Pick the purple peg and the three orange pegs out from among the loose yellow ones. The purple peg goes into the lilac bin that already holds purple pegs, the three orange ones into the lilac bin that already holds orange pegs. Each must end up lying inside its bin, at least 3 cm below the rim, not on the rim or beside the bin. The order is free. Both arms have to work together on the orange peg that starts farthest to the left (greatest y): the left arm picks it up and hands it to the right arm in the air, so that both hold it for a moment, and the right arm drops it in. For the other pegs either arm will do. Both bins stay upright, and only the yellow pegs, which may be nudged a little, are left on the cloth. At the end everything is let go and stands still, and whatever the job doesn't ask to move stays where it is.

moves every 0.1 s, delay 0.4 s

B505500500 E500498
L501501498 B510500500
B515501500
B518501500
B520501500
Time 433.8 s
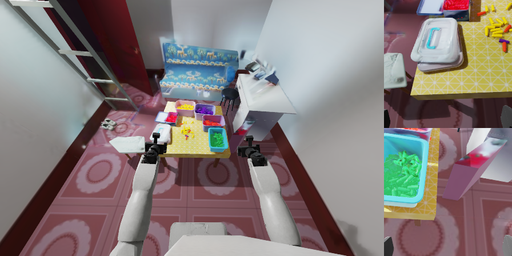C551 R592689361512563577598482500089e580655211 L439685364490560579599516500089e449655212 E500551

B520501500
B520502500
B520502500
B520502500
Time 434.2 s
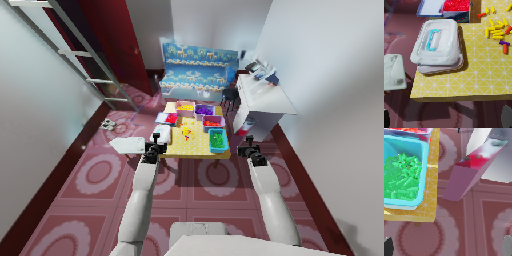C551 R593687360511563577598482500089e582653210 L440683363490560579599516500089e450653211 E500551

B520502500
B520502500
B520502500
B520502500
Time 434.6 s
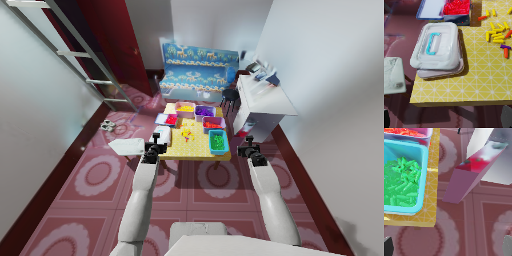C551 R590684355512563577598482499089e577651205 L437681360491560579599516499089e445651208 E500551

B520502500
B519502500
B519502500
B519502500
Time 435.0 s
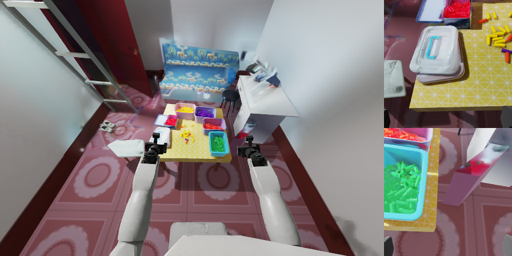C551 R594688356513563577598482497089e579654207 L441684363492560579599516498089e447655211 E500551

B520502500
B520502500
B520502500
B520502500
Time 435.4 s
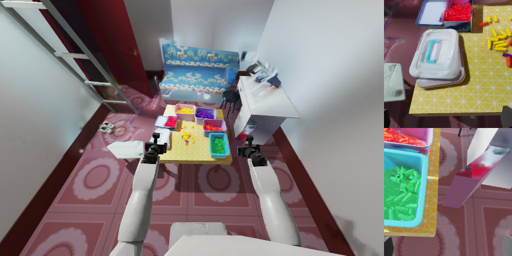C551 R591691362512563577598482499089e578657212 L439687367491560579599516499089e446657215 E500551

B520502500
B520502500
B520502500
B520502500
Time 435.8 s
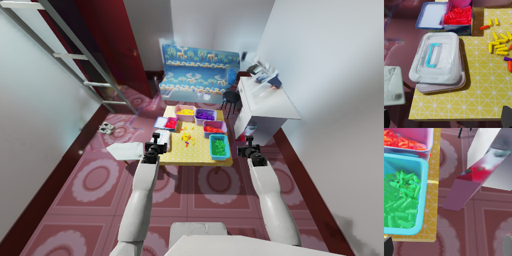C551 R589687356512563577598482499089e576654206 L436684361491560579599516499089e444654209 E500551

B520502500
B520501500
B520501500
B520502500
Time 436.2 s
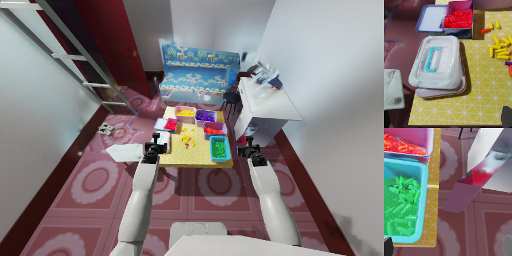C551 R595686362511563577598482501089e585653211 L442683363489560579599516501089e453653212 E500551

B520502500
B519502500
B519502500
B519502500
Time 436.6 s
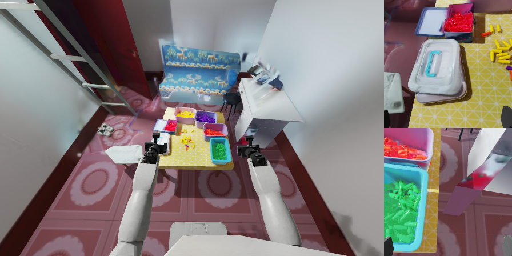C551 R594685361512563577598482500089e582652211 L441682365490560579599516500089e450652213 E500551

B520502500
B520502500
B520502500
B520502500
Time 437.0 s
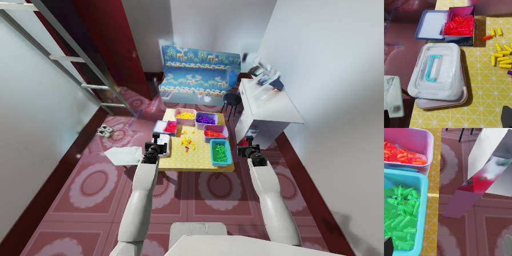C551 R595688358511563577598482500089e584654208 L443684361490560579599516500089e452654209 E500551

B520502500
B520502500
B520502500
B520502500
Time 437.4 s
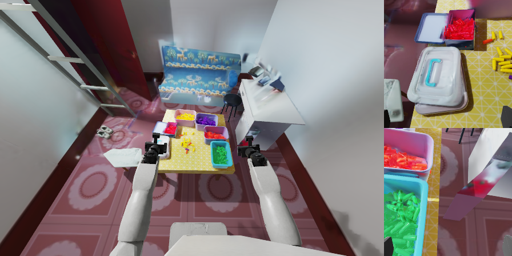C552 R592692357512563577598482500089e581658207 L440688360490560579599516500089e449658208 E500551

B520502500
B520502500
B520502500
B520502500
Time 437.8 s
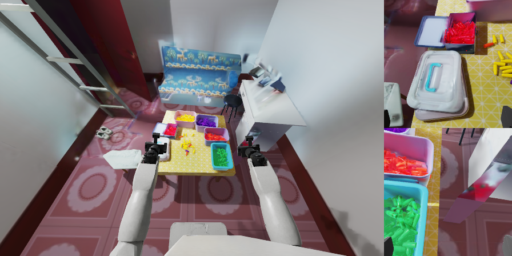C551 R593689363512563577598482500089e582655213 L441685367490560579599516500089e450655215 E500551

B520502500
B519501500
B519501500
B519502500
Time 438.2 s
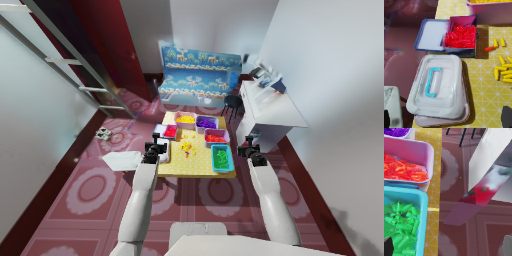C551 R592687361512563577598482499089e580653211 L439683365491560579599516500089e448653213 E500551

B520502500
B520502500
B520502500
B520502500
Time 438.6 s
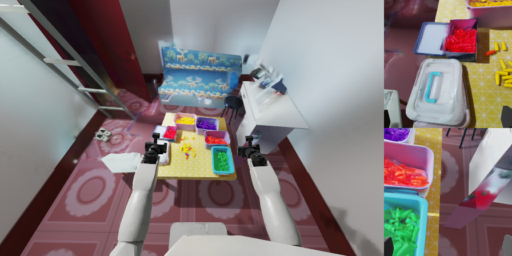C552 R595689356512563577598482499089e583655206 L443685360491560579599516500089e451655208 E500551

B520502500
B520502500
B520502500
B520502500
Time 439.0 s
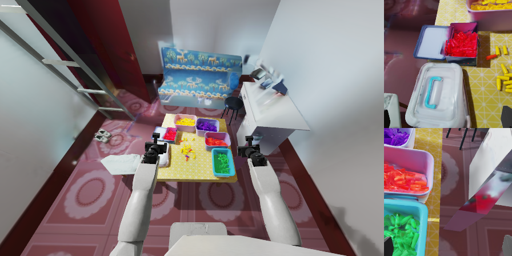C552 R592688360511563577598482500089e581654209 L439684362490560579599516501089e449654210 E500551

B520502500
B520502500
B520502500
B520502500
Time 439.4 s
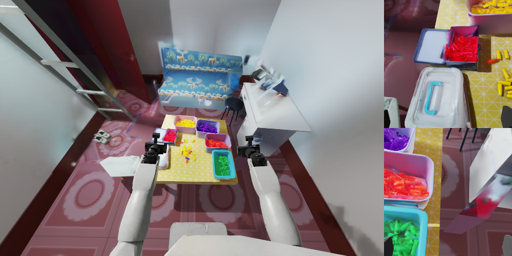C551 R593687360511563577598482501089e584653209 L441683361489560579599516501089e452653209 E500551

B520502500
B519502500
B519502500
B519502500
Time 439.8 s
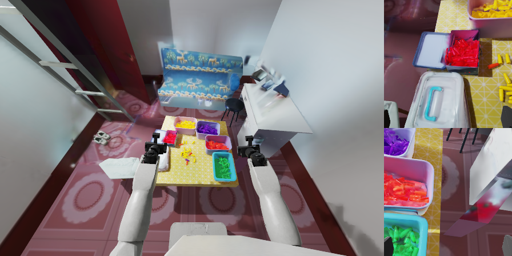C551 R596684358511563577598482500089e586651208 L444681361490560579599516501089e454651209 E500551

B520501500
B520501500
B520501500
B520502500
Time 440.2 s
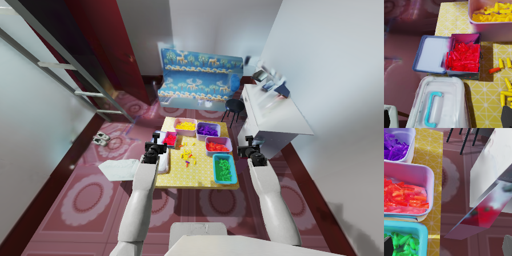C551 R591691358512563577598482499089e579658208 L438688362491560579599516500089e447658210 E500551

B520502500
B520502500
B520502500
B520502500
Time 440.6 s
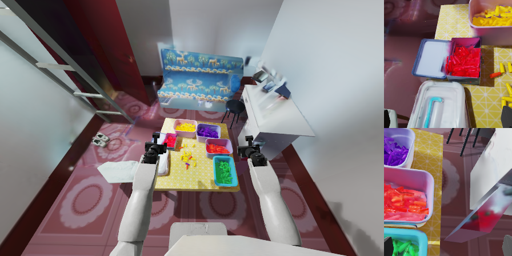C551 R591688361512563577598482499089e579655211 L439685365491560579599516500089e447655213 E500551

B520502500
B520502500
B520502500
B520502500
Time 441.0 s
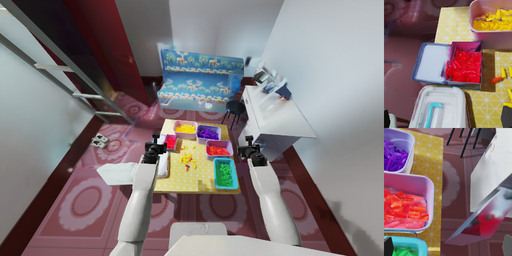C551 R594687356512563577598482499089e582653206 L442683360490560579599516500089e451653208 E500551

B520502500
B520502500
B519502500
B519502500
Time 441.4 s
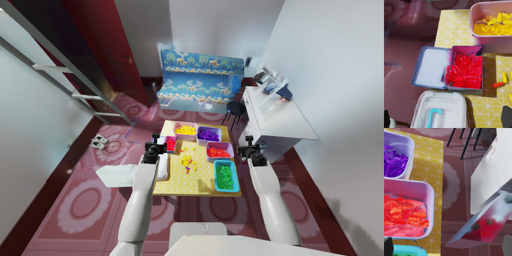C552 R592687354513563577598482498089e578654204 L439684360492560579599516498089e446654208 E500551

B519502500
B520502500
B520502500
B520502500
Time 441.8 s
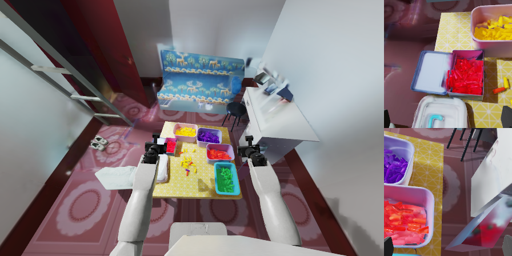C550 R590687360512563577598482499089e578653210 L437683364490560579599516500089e446653212 E500551

B520502500
B520502500
B520502500
B520502500
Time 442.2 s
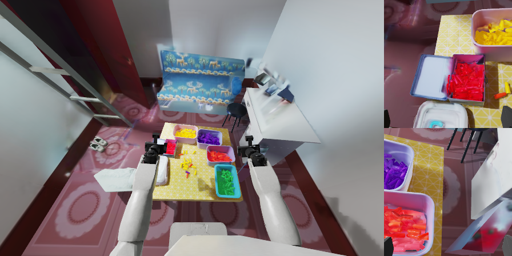C550 R591684363512563577598482499089e579650213 L439680367491560579599516499089e447650215 E500551

B520502500
B520502500
B520502500
B520502500
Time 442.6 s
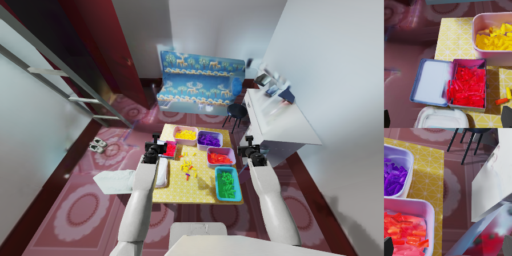C551 R595686359512563577598482500089e583652209 L442683362490560579599516500089e451653210 E500551

B520502500
B519501500
B519501500
B519502500
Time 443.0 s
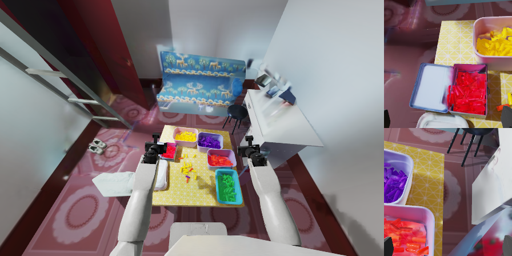C551 R589686361513563577598482498089e576652211 L437682366491560579599516499089e444652214 E500551

B520502500
B520502500
B520502500
B520502500
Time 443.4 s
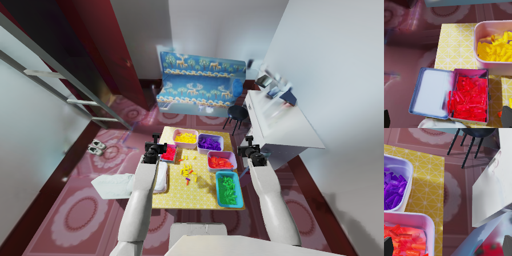C551 R591685359511563577598482500089e580651209 L438681362490560579599516500089e448651210 E500551

B520502500
B520502500
B520502500
B520502500
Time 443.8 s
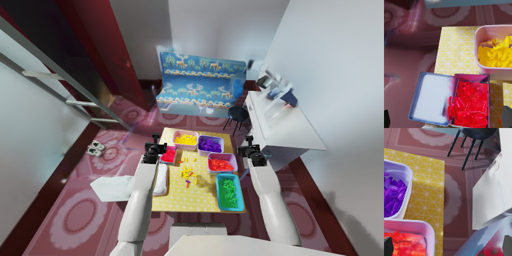C551 R592685357512563577598482499089e580651207 L439681361491560579599516500089e448651209 E500551

B520502500
B520502500
B520502500
B520502500
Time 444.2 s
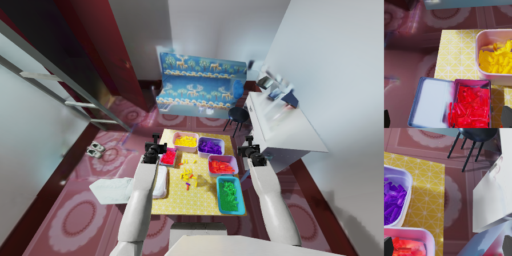C551 R593684361513563577598482498089e580650211 L441680367491560579599516499089e448650215 E500551

B520502500
B519502500
B515501500
B510501500
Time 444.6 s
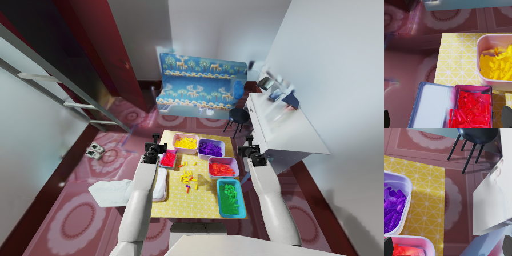C551 R600686359512563577598482499089e588652208 L447682362491560579599516500089e456652211 E500551

B505501500
hold
hold
hold
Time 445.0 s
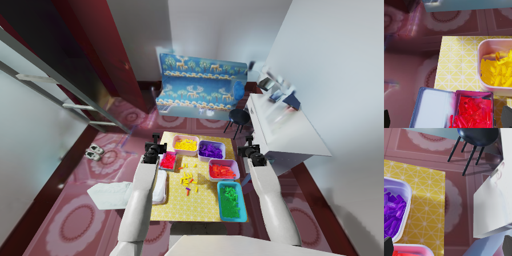C551 R591685362512563577598482499089e578651212 L438681366491560579599516499089e447651214 E500551

R500506500e500507500 L500506500e500507500
R500513500e500514500 L500513500e500514500
R500520500e500520500 L500520500e500520500
R500522500e500522500 L500523500e500522500
R500522500e500522500 L500523500e500522500
R500523500e500522500 L500523500e500522500
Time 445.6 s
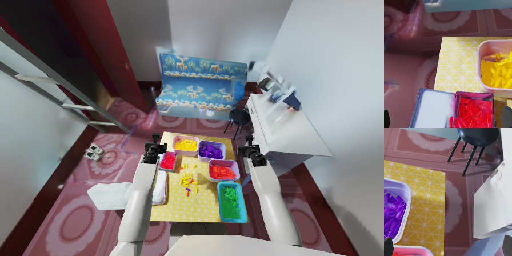C551 R591686362512563577598482499089e578652212 L439682366491560579599516499089e447652214 E500551

R500522500e500522500 L500523500e500522500
R500522500e500523500 L500523500e500523500
R500522500e500523500 L500523500e500523500
R500523500e500523500 L500522500e500523500
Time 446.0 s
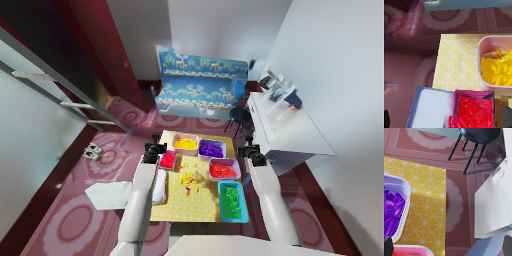C551 R596688359512563577598482499089e583654208 L444683363491560579599516499089e451654211 E500551

R500522500e500522500 L500522500e500522500
R500522500e500522500 L500522500e500522500
R500523500e500522500 L499522500e500522500
R500523500e500523500 L499523500e500523500
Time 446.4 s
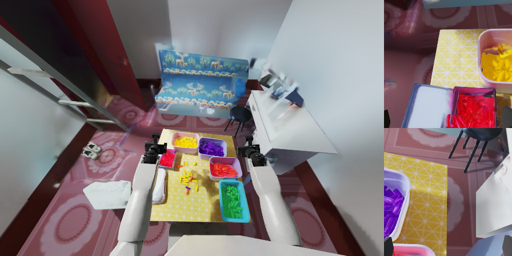C552 R591691361512563577598482500089e580657211 L438687365490560579599516500089e448657213 E500551

R500523500e500523500 L500523500e500523500
R500523500e500523500 L500523500e500523500
R500522500e500522500 L500522500e500523500
R500516500e500516500 L500516500e500516500
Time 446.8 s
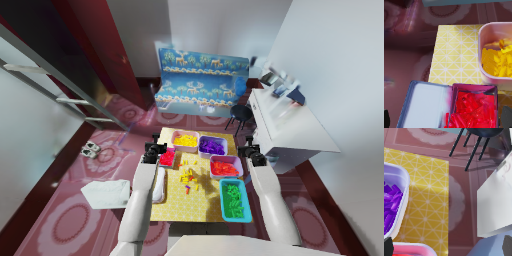C551 R590688355512563577598482499089e578654205 L437684358490560579599516500089e446654207 E500551

R500511500e500510500 L500510500e500510500
R500506500e500506500 L500506500e500506500
R500504500e500505500 L500504500e500505500
R500503500e500506500 L500504500e500506500
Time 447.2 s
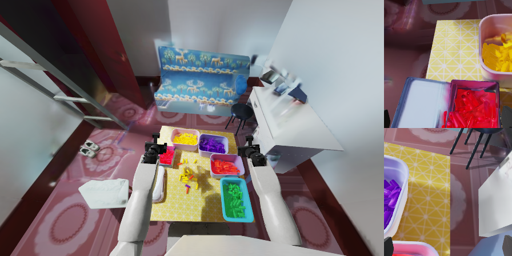C551 R591686359512563577598482498089e578652209 L438682364491560579599516499089e446652212 E500551

R500504500e501507500 L500503500e500507500
R500505500e500507500 L500504500e500507500
R500505500e500505500 L500504500e500505500
R500504500e500505500 L501504500e500505500
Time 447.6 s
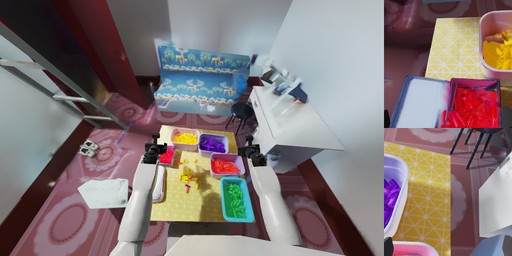C551 R598685357512563577598482499089e586651207 L445682361490560579599516500089e454651209 E500551

R500504500e501506500 L501503500e500506500
R500504500e501507500 L500504500e500507500
R500505500e500507500 L500505500e500507500
R500505500e500505500 L500504500e500505500
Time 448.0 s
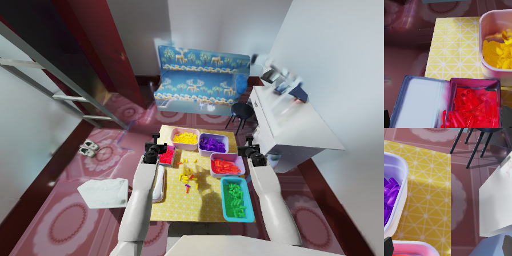C551 R593686359512563577598482498089e580653209 L441683365491560579599516499089e448653213 E500551

R500504500e500505500 L500503500e500505500
R500504500e500506500 L500504500e500506500
R500504500e500507500 L500504500e500507500
R500504500e500506500 L501504500e500506500
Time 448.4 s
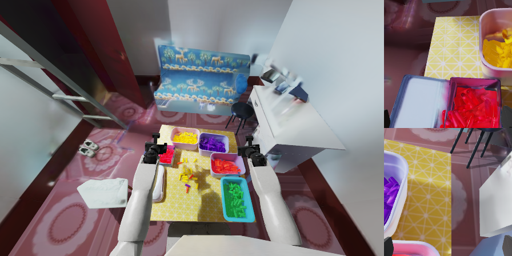C551 R593686359512563577598482498089e580653209 L441683365491560579599516499089e448653213 E500551

R500503500e500503500 Le500503500
Re500502500 Le500502500
Re500502500 Le500502500
Re500502500 Le500502500
